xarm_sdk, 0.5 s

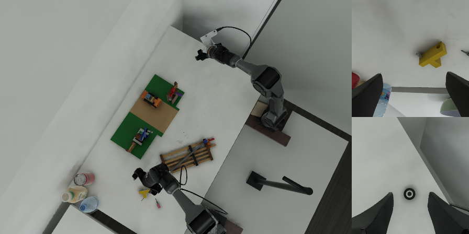R 458 -440 54, 43 -25 -86, -50 -87 0, 44. L 375 283 92, 20 43 -88, -97 20 -12, 83. Camera 291 131 1440, 8 -14 -99, -86 -50 0
right.set_servo_cartesian([457.5, -440.2, 53.8, 179.7, -30.2, -29.8])
right.set_gripper_position(423)
left.set_servo_cartesian([375.5, 283.1, 91.8, -172.4, 27.2, -98.1])
left.set_gripper_position(798)

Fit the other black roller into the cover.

right.set_servo_cartesian([457.5, -439.9, 54.0, 179.8, -30.2, -29.8])
right.set_gripper_position(422)
left.set_servo_cartesian([364.7, 301.5, 78.5, -172.8, 13.6, -77.0])
left.set_gripper_position(809)
